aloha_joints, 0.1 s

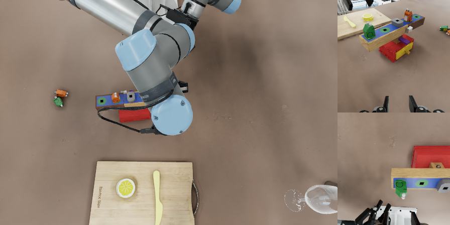R joints 42 -9 40 -127 145 22, 491 28 192, -66 -4 -75, 8 -100 -2, 41. L joints -6 -110 -103 -133 -62 -41, 317 64 88, 54 -42 -73, -61 -79 0, 38. Camera 848 10 803, -39 5 -92, 5 100 4
[-0.110, -1.919, -1.804, -2.330, -1.081, -0.721, 0.43, 0.740, -0.153, 0.695, -2.218, 2.535, 0.392, 0.47]

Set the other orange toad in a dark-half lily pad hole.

[-0.110, -1.919, -1.804, -2.330, -1.081, -0.721, 0.43, 0.749, -0.159, 0.723, -2.252, 2.533, 0.381, 0.47]
